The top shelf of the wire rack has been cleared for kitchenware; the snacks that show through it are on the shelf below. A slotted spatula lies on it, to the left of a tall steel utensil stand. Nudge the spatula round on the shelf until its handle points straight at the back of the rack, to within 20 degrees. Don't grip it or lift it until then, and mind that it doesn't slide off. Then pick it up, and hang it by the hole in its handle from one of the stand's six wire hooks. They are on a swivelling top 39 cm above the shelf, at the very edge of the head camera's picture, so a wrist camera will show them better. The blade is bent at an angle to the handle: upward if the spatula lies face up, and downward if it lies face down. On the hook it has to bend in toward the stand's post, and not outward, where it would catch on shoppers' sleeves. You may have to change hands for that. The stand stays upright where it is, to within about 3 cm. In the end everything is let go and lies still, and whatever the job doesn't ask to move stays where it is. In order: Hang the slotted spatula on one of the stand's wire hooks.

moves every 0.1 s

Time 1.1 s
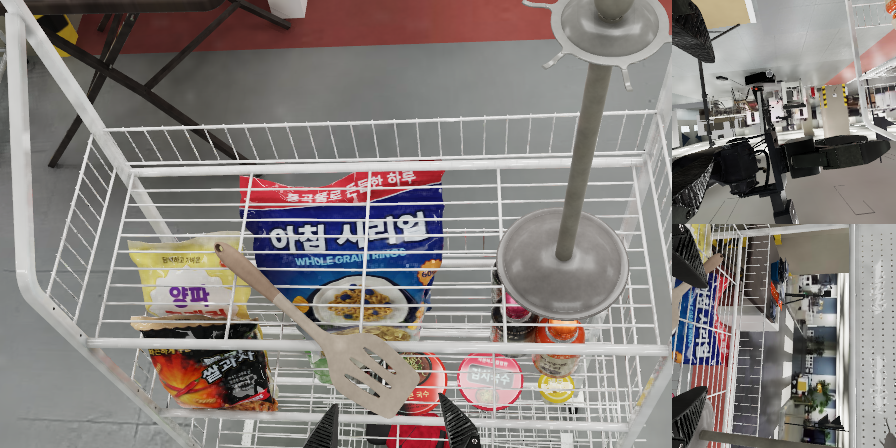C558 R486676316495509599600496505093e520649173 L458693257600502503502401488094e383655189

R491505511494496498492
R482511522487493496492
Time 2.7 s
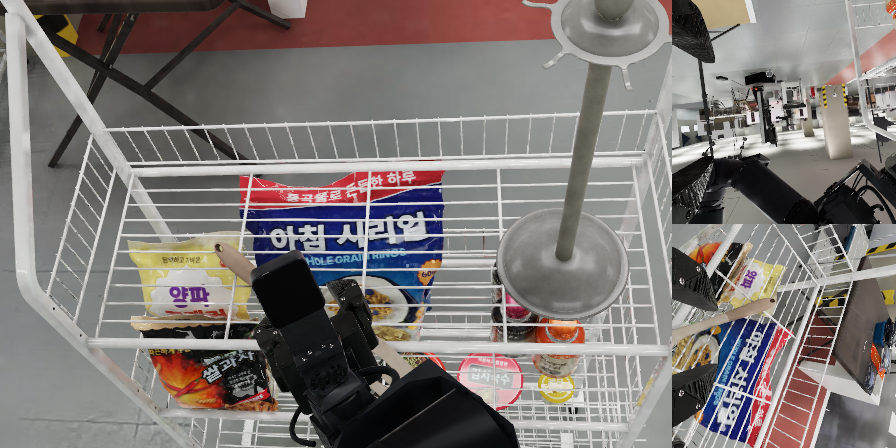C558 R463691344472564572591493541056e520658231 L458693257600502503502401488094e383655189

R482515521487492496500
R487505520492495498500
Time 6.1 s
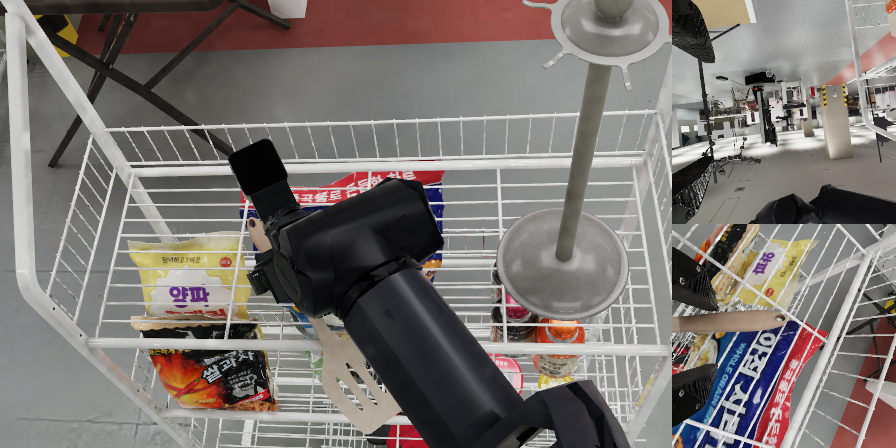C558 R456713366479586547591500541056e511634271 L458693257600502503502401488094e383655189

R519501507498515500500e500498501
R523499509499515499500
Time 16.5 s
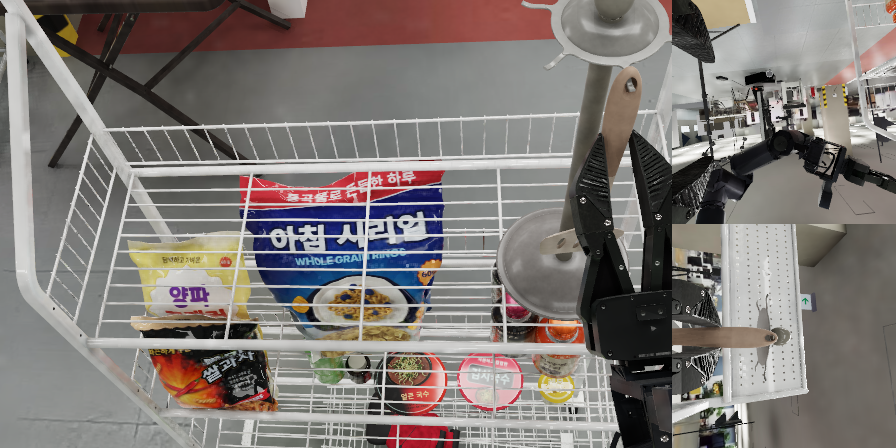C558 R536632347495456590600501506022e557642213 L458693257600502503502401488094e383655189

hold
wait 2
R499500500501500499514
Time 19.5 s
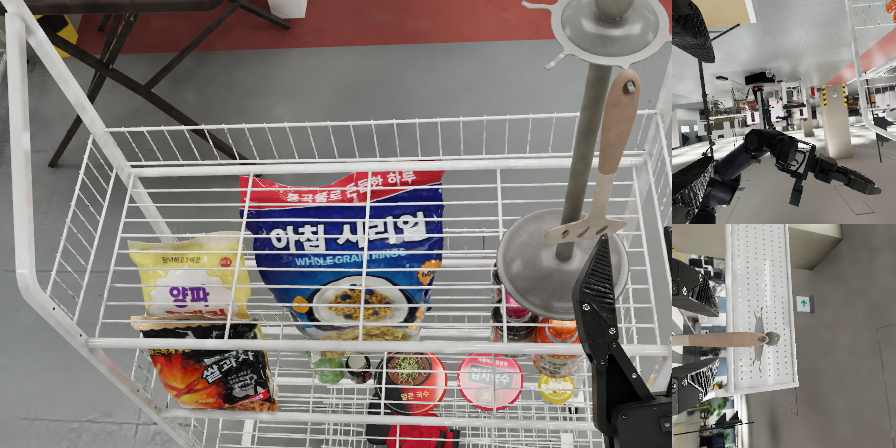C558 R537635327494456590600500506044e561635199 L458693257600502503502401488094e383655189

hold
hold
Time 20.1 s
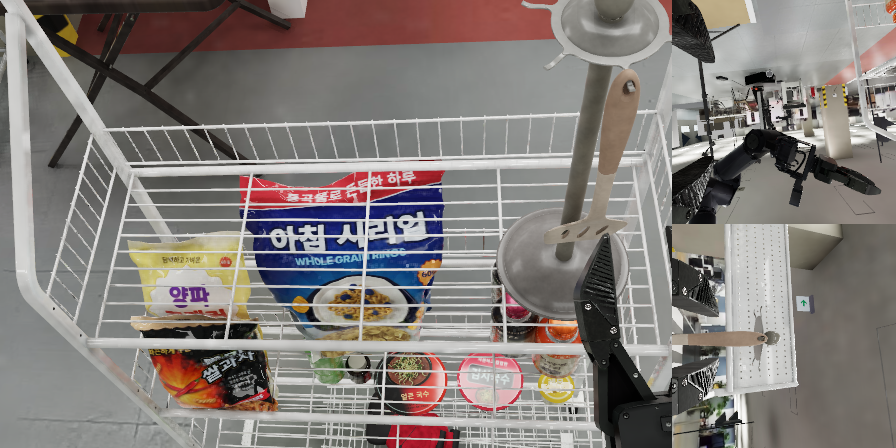C558 R537635327495456590600500506044e561635199 L458693257600502503502401488094e383655189

hold
hold
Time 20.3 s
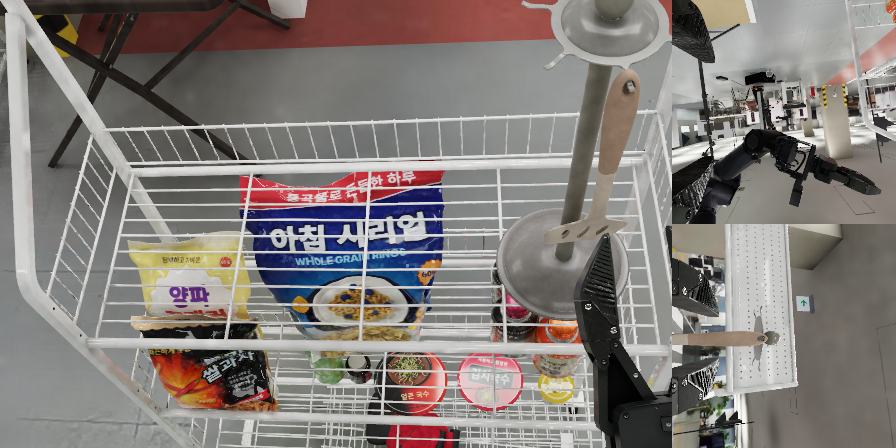C558 R537634327495456590600500506044e561635199 L458693257600502503502401488094e383655189

done
